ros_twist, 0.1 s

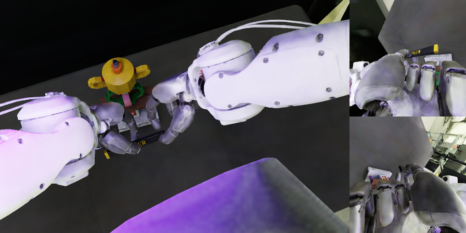R 390 -22 198, -35 47 -81, -91 5 42, 26, tips -30 -79 199, -25 -110 197, -14 -76 99, 6 -79 90, 22 -88 79. L 389 29 189, -41 -30 -86, 91 -1 -42, 5, tips -39 89 191, -37 101 189, -18 73 100, 1 74 93, 22 80 85. Camera 187 29 789, 35 -14 -93, -37 -93 0

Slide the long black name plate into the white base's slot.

right_twist: {linear: {x: -0.002, y: 0.006, z: -0.008}, angular: {x: 0.00, y: 0.00, z: 0.00}}
right_gripper: {position: 0.025}
right_thumb: {thumb_x: 0.000, thumb_y: 0.000, thumb_z: 0.000}
right_index: {index_x: 0.000, index_y: 0.000, index_z: 0.000}
right_middle: {middle_x: 0.000, middle_y: 0.000, middle_z: 0.000}
right_ring: {ring_x: 0.000, ring_y: 0.000, ring_z: 0.000}
right_little: {little_x: 0.000, little_y: 0.000, little_z: 0.000}
left_twist: {linear: {x: 0.000, y: 0.000, z: 0.000}, angular: {x: 0.00, y: 0.00, z: 0.00}}
left_gripper: {position: 0.000}
left_thumb: {thumb_x: 0.000, thumb_y: 0.000, thumb_z: 0.000}
left_index: {index_x: 0.000, index_y: 0.000, index_z: 0.000}
left_middle: {middle_x: 0.000, middle_y: 0.000, middle_z: 0.000}
left_ring: {ring_x: 0.000, ring_y: 0.000, ring_z: 0.000}
left_little: {little_x: 0.000, little_y: 0.000, little_z: 0.000}
